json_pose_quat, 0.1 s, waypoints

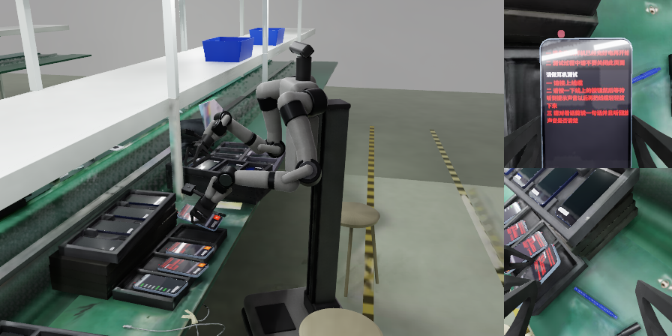R 481 -75 253, 64 44 -63, 33 -90 -30, 89. L 476 120 104, 35 -55 -76, -56 -77 30, 76. Base. Camera 617 1732 883, -20 -92 -34, -98 21 0
{"right": {"position": [0.481, -0.075, 0.253], "rotation": [0.206, -0.898, -0.097, -0.378], "gripper": 0.089}, "left": {"position": [0.476, 0.120, 0.104], "rotation": [0.232, 0.906, -0.243, 0.256], "gripper": 0.076}, "base": [0.000, 0.000, 0.000]}

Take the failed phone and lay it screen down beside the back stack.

{"right": {"position": [0.482, -0.074, 0.252], "rotation": [0.224, -0.893, -0.094, -0.378]}, "left": {"position": [0.471, 0.116, 0.108], "rotation": [0.266, 0.898, -0.233, 0.262], "gripper": 0.060}, "base": [0.000, 0.000, 0.001]}
